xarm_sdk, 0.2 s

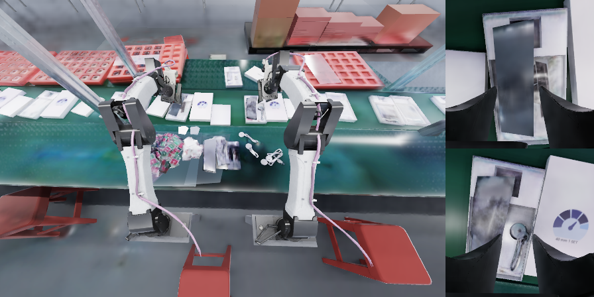R 609 -207 70, 58 10 -81, 17 -99 0, 42. L 616 289 40, 60 -12 -79, -18 -98 1, 60. Camera 53 -1 571, 45 1 -90, 3 -100 0
right.set_servo_cartesian([608.5, -207.0, 70.4, 179.7, -36.1, 9.8])
right.set_gripper_position(413)
left.set_servo_cartesian([616.2, 288.8, 40.5, 179.6, -38.0, -10.4])
left.set_gripper_position(589)

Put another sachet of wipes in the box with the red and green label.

right.set_servo_cartesian([596.7, -217.1, 127.3, 179.5, -37.6, 7.5])
left.set_servo_cartesian([572.7, 294.0, 104.6, 182.1, -41.4, -7.1])
left.set_gripper_position(595)
